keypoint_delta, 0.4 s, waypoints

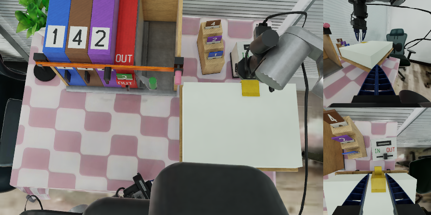R 252 944 340, 0 97 25, 100 0 -2, 48. L 37 994 50, 87 0 48, 48 0 -87, 0. Camera 1106, 0 97 25, 100 0 0

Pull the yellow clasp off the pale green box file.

R503517501504500501493500502 L511500505501499500501499500
